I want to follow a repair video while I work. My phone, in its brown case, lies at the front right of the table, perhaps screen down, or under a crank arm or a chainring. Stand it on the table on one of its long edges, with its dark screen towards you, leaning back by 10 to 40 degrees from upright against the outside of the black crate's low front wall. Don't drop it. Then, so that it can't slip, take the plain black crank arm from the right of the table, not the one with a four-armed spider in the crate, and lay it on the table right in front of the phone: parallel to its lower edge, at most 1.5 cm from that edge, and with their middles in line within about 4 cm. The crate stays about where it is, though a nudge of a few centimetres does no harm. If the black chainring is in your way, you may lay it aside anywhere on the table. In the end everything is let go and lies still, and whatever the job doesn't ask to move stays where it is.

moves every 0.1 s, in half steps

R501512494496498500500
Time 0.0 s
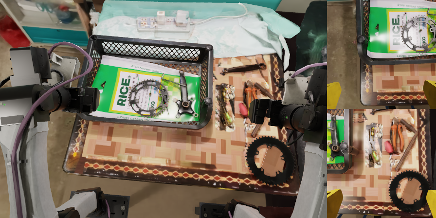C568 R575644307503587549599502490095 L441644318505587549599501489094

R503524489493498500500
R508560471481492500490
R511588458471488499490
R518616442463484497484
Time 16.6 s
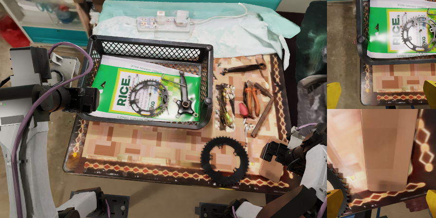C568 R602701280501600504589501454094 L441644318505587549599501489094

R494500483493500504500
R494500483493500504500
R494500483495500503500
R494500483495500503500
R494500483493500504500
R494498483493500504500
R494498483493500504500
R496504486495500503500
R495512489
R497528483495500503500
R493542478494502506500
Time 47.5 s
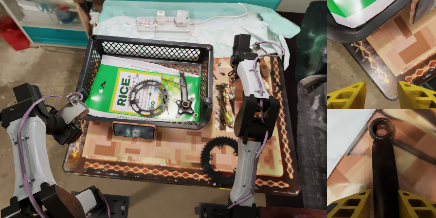C568 R593715387550578539560502420027 L427686305517597518576499435035

R500502496
R500502496
R500502496
R500502496
R500502496
R500502496
R500502496
R500502496
R500502496
R500502496
R500502496
R499488494
R496474490
R488440481499498498490
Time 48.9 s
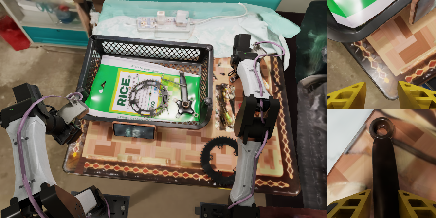C568 R593715386550578538560500420027 L427686305517597518576499435035

R481406474501496497490
R464380442503480493490
R448360417510464489490
R433344403520446487490
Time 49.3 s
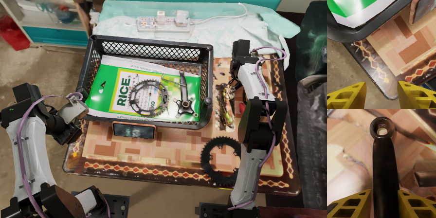C568 R589711369547583531567489427027 L427686305517597518576499435035

R427334416535436488490
R424338427544430487490
R422348428544426487490
R420358425541424486490
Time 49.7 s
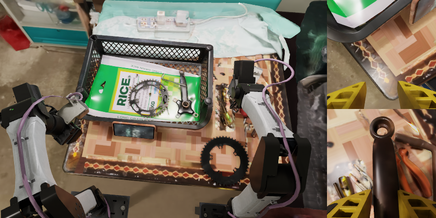C568 R578696346537580548587489452027 L427686305517597518576499435035

R420364420538422486490
R413372417536422487490
R408382413534422486490
R396402416530422488490
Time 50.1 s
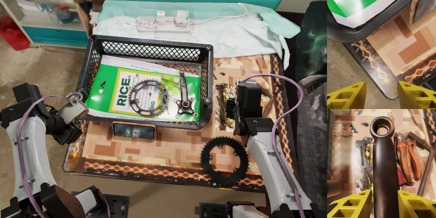C568 R566682328520573565598486485027 L427686305517597518576499435035

R390422413525422487490
R379446420520422487490
R374460423519422488490
R364474434519424488490
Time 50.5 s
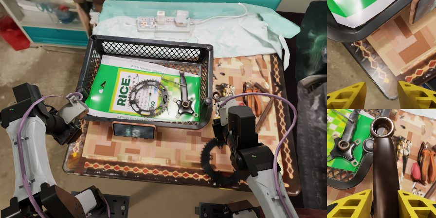C568 R549677312498571571595479524027 L427686305517597518576499435035

R360482441520426490490
R349494455521428492490
R347500466522430493490
R341506479523434495490
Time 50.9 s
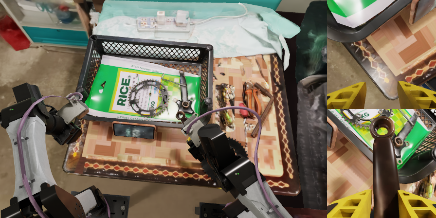C568 R525683301476574563574472561027 L427686305517597518576499435035

R334506490527436498490
R326504497527436502490
R323498499529436508490
R321492500528436511490
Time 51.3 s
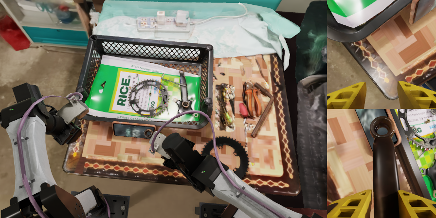C568 R506693295465578552548467581027 L427686305517597518576499435035

R313484499527434516490
R322472505525440522490
R333466512524446527490
R371468519522460528490
